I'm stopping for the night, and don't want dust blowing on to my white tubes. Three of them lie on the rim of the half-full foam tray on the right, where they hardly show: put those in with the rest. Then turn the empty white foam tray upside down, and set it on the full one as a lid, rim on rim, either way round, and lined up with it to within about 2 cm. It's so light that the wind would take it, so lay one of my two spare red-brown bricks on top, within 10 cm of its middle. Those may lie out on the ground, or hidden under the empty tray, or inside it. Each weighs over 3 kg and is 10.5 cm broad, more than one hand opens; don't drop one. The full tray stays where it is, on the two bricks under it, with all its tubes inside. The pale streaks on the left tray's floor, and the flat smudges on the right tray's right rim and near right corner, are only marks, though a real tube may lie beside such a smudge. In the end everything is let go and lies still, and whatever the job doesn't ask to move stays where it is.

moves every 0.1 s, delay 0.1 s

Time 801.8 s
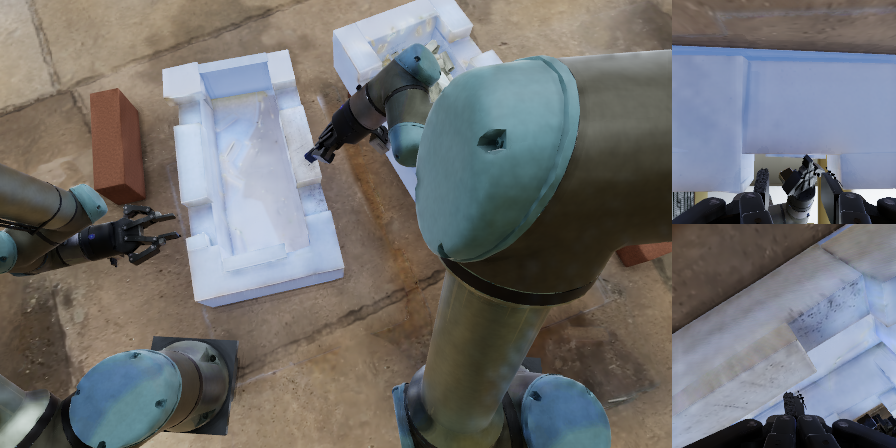C572 R479692351436576486480466408000 L408703318596510526474500596041

L521502506
L520502506
L520502505
L519502505
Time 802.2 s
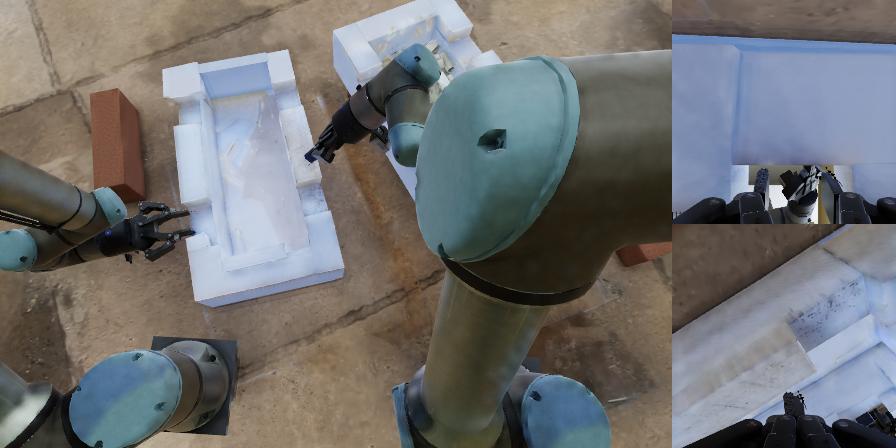C572 R479692351436576486480466408000 L415704320596509526474500596041

L518503505
L511502502499500500540
L505501500499500500540
L501500499500500500540
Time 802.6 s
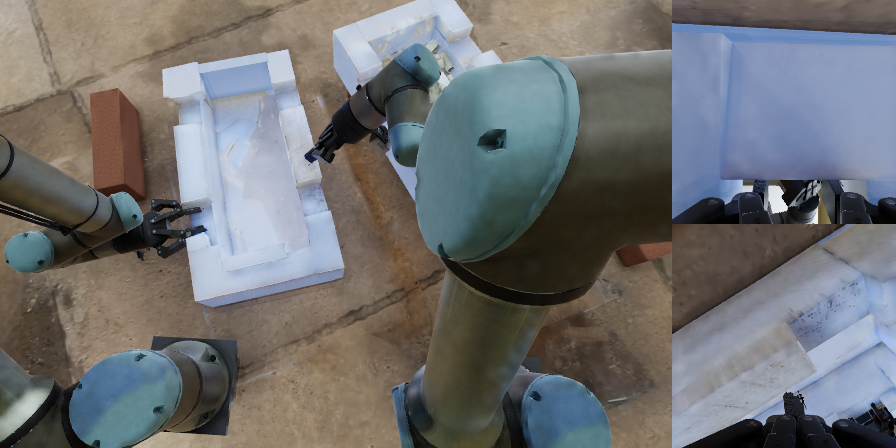C572 R479692351436576486480466408000 L420704321596509526474501596056

L500500500500500500531
L500500500500500500529
L500500500500500500529
L497500499500500500529
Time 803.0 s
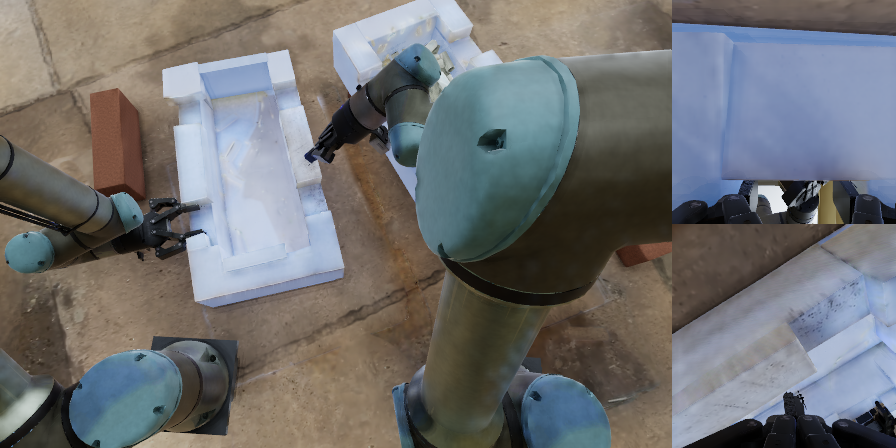C572 R479692351436576486480466408000 L420704321596509526474501596058

L494500499500500500529
L488500497500500500529
L484500497500500500529
L480500496500500500529
